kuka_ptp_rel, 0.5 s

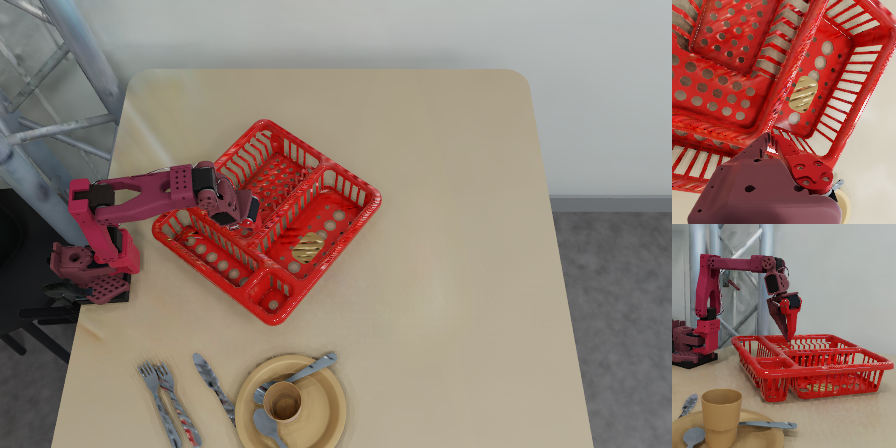R joints -8 2 -3 72 -18, 252 20 105, 31 1 -95, 92 -26 30, 0. Camera 352 -380 912, 2 44 -90, 100 -6 -1

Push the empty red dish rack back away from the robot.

PTP_REL {A1 -7.50, A2 1.29, A3 15.01, A4 -14.15, A5 1.37}
